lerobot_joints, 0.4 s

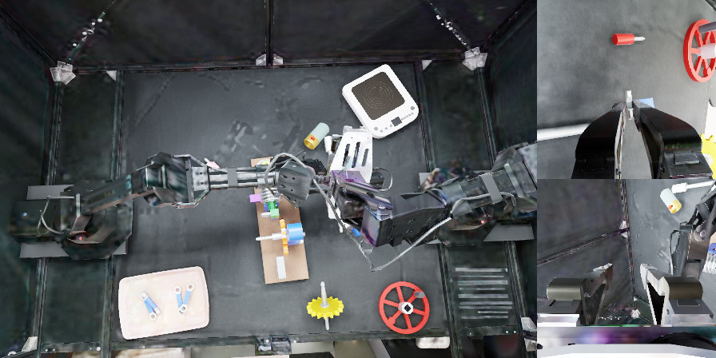R joints 16 3 -21 -48 107 6, 54 -99 387, 70 10 -70, -71 10 -70, 29. L joints 6 52 -37 -38 49 6, -36 -195 55, -42 -50 -75, -80 -18 57, 4. Camera -158 24 1053, 23 -1 -97, -4 -100 0
{"right_j1.pos": 15.9, "right_j2.pos": 3.4, "right_j3.pos": -21.1, "right_j4.pos": -48.3, "right_j5.pos": 107.3, "right_j6.pos": 6.3, "right_grip.pos": 53, "left_j1.pos": 5.5, "left_j2.pos": 51.8, "left_j3.pos": -36.6, "left_j4.pos": -38.4, "left_j5.pos": 49.5, "left_j6.pos": 5.9, "left_grip.pos": 7}

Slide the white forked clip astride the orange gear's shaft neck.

{"right_j1.pos": 20.0, "right_j2.pos": -2.5, "right_j3.pos": -11.4, "right_j4.pos": -37.6, "right_j5.pos": 101.3, "right_j6.pos": -1.7, "right_grip.pos": 55, "left_j1.pos": 8.2, "left_j2.pos": 52.8, "left_j3.pos": -38.6, "left_j4.pos": -47.8, "left_j5.pos": 59.1, "left_j6.pos": -3.1, "left_grip.pos": 0}
